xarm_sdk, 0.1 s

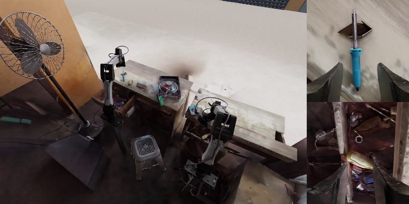R 347 -283 40, 1 46 -89, 100 1 1, 31. L 499 698 161, 59 48 -64, 65 -76 4, 44. Camera -389 -285 982, 57 37 -74, 54 -84 0
right.set_servo_cartesian([346.7, -283.2, 39.9, 179.0, -27.5, 90.8])
right.set_gripper_position(306)
left.set_servo_cartesian([499.2, 698.2, 160.7, 176.8, -50.0, 43.3])
left.set_gripper_position(425)

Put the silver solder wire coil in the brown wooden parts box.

right.set_servo_cartesian([339.3, -281.7, 53.5, 179.2, -27.7, 91.1])
right.set_gripper_position(316)
left.set_servo_cartesian([498.4, 699.8, 156.4, 179.3, -49.2, 41.4])
left.set_gripper_position(431)
